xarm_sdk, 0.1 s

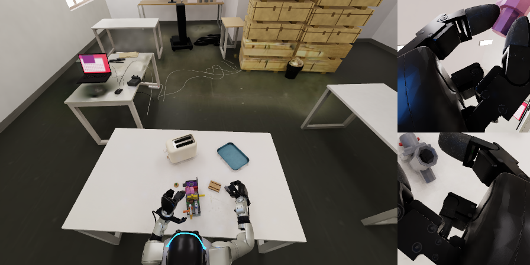R 372 -239 72, 38 66 -64, 86 -50 -1, 44, tips 3 57 133, 1 111 128, -40 44 61. L 266 44 227, 77 -61 -19, -10 18 -98, 15, tips -2 -76 129, -1 -95 131, -41 -42 56. Camera -64 -54 1088, 67 3 -74, 4 -100 0
right.set_servo_cartesian([371.6, -238.9, 72.5, -179.1, -49.9, 59.2])
right.set_gripper_position(395)
right.move_thumb(3.0, 57.4, 132.6)
right.move_index(1.1, 110.9, 128.3)
right.move_middle(-40.1, 44.5, 60.9)
left.set_servo_cartesian([266.5, 44.2, 226.8, -100.8, 4.5, -128.9])
left.set_gripper_position(134)
left.move_thumb(-1.5, -75.5, 129.2)
left.move_index(-1.3, -94.8, 131.0)
left.move_middle(-40.8, -41.9, 55.8)

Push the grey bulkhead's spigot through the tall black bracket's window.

right.set_servo_cartesian([375.8, -253.6, 66.0, -181.9, -47.0, 58.4])
right.set_gripper_position(383)
right.move_thumb(3.1, 58.2, 132.5)
right.move_index(1.2, 110.2, 128.2)
left.set_servo_cartesian([266.5, 44.3, 226.6, -100.8, 4.5, -128.9])
left.set_gripper_position(0)
left.move_index(-1.3, -94.9, 131.1)
